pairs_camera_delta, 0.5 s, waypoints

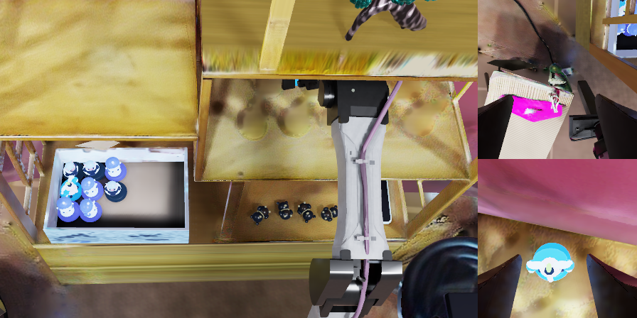R 109 -165 1016, -26 -46 85, 96 -19 19, 69. L -488 19 898, -6 -2 100, 100 2 6, 87. Camera 1166, 9 -44 -90

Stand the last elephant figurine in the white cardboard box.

R: position x=-1 y=+1 z=+3 rotation rx=-0.1 ry=+0.1 rz=-0.4 grip=+1 | L: position x=+0 y=+0 z=+0 rotation rx=+0.1 ry=+0.0 rz=+0.0 grip=+1
